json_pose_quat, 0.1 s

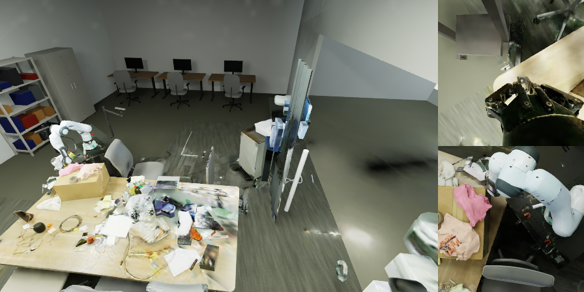R 379 130 32, -27 -14 -95, -10 99 -11, 19. Camera 523 3082 1971, -60 -56 -57, -68 73 0
{"arm": {"position": [0.379, 0.130, 0.032], "rotation": [0.138, 0.041, -0.988, 0.063], "gripper": 0.019}}

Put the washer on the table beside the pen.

{"arm": {"position": [0.377, 0.131, 0.029], "rotation": [0.139, 0.041, -0.987, 0.063], "gripper": 0.000}}
